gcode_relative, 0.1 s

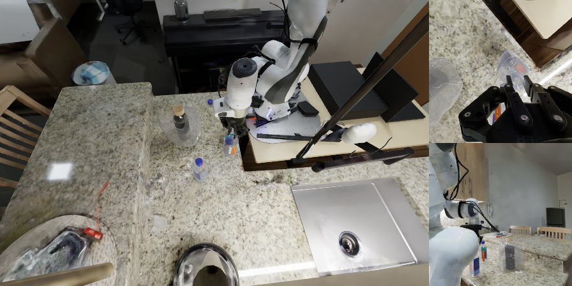R 278 -280 173, 0 0 -100, 71 71 0, 27. Camera 683 -424 823, -49 8 -87, 13 99 1

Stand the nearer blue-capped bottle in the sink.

G91 G1 X-0.4 Y0.4 Z7.9 A0.0 B0.0 C0.0 S0.0
